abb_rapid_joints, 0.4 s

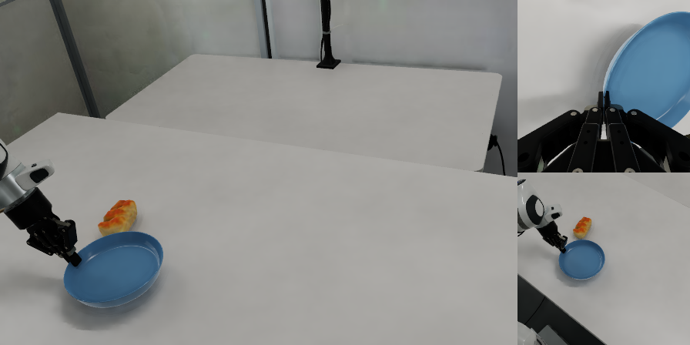R joints 18 -9 14 -142 -26 123 34, 396 158 58, 10 -39 -92, 23 -89 40, 3. Camera -13 -629 731, 68 49 -55, 51 -85 -12
MoveAbsJ [18.2,-8.5,14.4,-141.8,-25.6,123.2,33.9], vmax, fine, tool0;
g_MoveTo 3.3;

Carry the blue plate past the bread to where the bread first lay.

MoveAbsJ [21.7,-12.4,18.7,-144.7,-19.9,117.6,44.4], vmax, fine, tool0;
g_MoveTo 0.2;
